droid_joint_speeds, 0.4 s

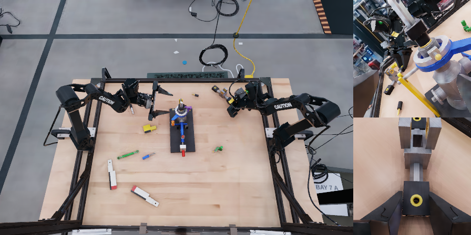R joints -56 84 17 21 -8 -8, 241 -268 12, 49 50 -71, 71 -70 -1, 25. L joints 38 106 36 59 44 49, 166 54 128, -11 -98 -15, -75 18 -64, 79. Camera -300 -2 1023, 40 2 -92, 1 -100 -2

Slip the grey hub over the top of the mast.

[0.00, -0.37, 0.14, -0.51, 0.00, 0.00, 1.00, 0.00, 0.00, 0.00, 0.00, 0.00, 0.00, 0.01]
